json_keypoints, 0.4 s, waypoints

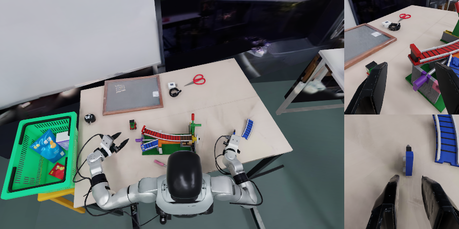R 299 -285 42, 81 -33 -48, -38 -93 0, 26. L 268 296 172, 74 -65 -18, -65 -76 2, 51. Camera -153 31 1095, 51 2 -86, -1 -100 -2
{"right": {"points": [201.1, -245.0, 99.5, 307.5, -263.4, 42.4, 290.2, -305.9, 42.3]}, "left": {"points": [178.6, 373.9, 192.9, 244.4, 269.5, 172.2, 290.9, 323.2, 171.2]}}

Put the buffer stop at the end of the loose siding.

{"right": {"points": [234.0, -259.8, 80.2, 340.5, -278.0, 23.3, 323.4, -320.3, 23.1]}, "left": {"points": [178.8, 373.9, 193.0, 244.5, 269.4, 172.5, 291.0, 322.9, 171.4]}}
